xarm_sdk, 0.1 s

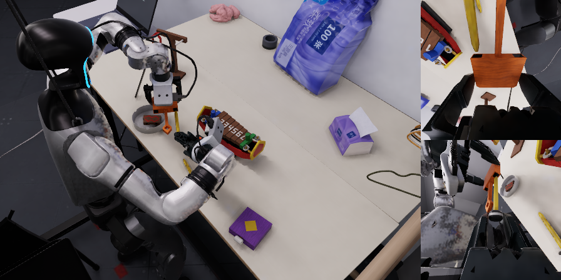R 225 -67 153, -20 94 -26, 48 -14 -87, 24. L 247 83 157, 2 9 -100, -93 35 1, 72. Camera -8 -657 851, 32 58 -75, 88 -48 0
right.set_servo_cartesian([225.2, -66.7, 152.8, -106.9, -25.0, 19.6])
right.set_gripper_position(251)
left.set_servo_cartesian([247.1, 82.5, 157.2, 179.3, 5.5, -110.9])
left.set_gripper_position(737)

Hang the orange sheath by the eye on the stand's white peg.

right.set_servo_cartesian([226.0, -62.5, 152.9, -106.8, -25.0, 19.7])
right.set_gripper_position(133)
left.set_servo_cartesian([246.8, 82.5, 157.2, 179.3, 5.4, -110.9])
left.set_gripper_position(590)
